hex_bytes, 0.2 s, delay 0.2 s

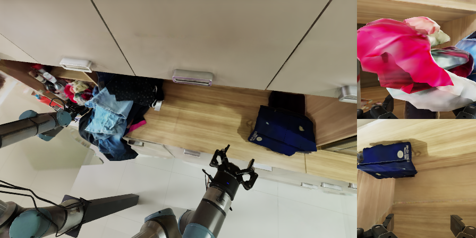R 157 573 99, 54 35 77, -82 0 57, 87. L -695 781 503, 50 17 85, 86 -1 -51, 88. Camera 876, -11 92 39, 99 12 0

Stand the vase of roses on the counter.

8008008008008008000108007FF833800800800000
